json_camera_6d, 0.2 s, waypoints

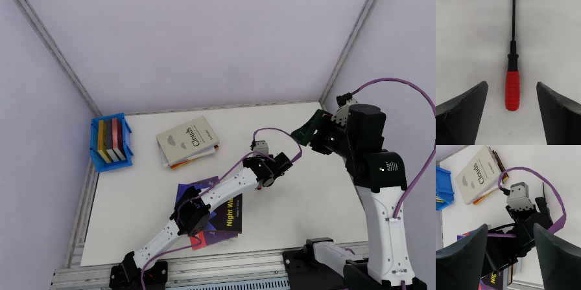R 243 -28 699, -30 -41 86, 86 27 43, 51. L 166 115 1000, -2 -17 99, 99 -11 0, 54. Camera 976, -2 -54 -84
{"right": {"position": [0.243, -0.028, 0.699], "rotation": [0.407, -0.870, -0.279, 0.864, 0.267, 0.427], "gripper": 0.051}, "left": {"position": [0.166, 0.115, 1.000], "rotation": [-0.107, -0.980, -0.167, 0.994, -0.109, 0.005], "gripper": 0.054}}

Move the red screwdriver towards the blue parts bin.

{"right": {"position": [0.243, -0.027, 0.699], "rotation": [0.404, -0.871, -0.280, 0.866, 0.265, 0.424], "gripper": 0.050}, "left": {"position": [0.169, 0.117, 0.999], "rotation": [-0.110, -0.975, -0.192, 0.993, -0.117, 0.022], "gripper": 0.053}}
